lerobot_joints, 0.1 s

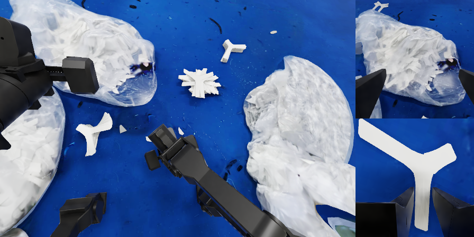R joints 40 78 33 -36 3 21, 172 -62 13, 15 5 -99, 33 -94 0, 19. L joints 1 70 74 -43 0 1, 356 199 298, 78 0 -62, 0 -100 -1, 86. Camera 163 2 605, 22 -17 -96, -4 -99 16
{"right_j1.pos": 40.3, "right_j2.pos": 78.1, "right_j3.pos": 33.2, "right_j4.pos": -36.3, "right_j5.pos": 3.4, "right_j6.pos": 20.6, "right_grip.pos": 22, "left_j1.pos": 0.8, "left_j2.pos": 69.8, "left_j3.pos": 73.9, "left_j4.pos": -42.6, "left_j5.pos": 0.3, "left_j6.pos": 0.9, "left_grip.pos": 100}

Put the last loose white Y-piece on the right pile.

{"right_j1.pos": 40.2, "right_j2.pos": 78.0, "right_j3.pos": 33.1, "right_j4.pos": -36.2, "right_j5.pos": 3.3, "right_j6.pos": 20.5, "right_grip.pos": 0, "left_j1.pos": 0.8, "left_j2.pos": 69.8, "left_j3.pos": 73.9, "left_j4.pos": -42.6, "left_j5.pos": 0.3, "left_j6.pos": 0.9, "left_grip.pos": 100}
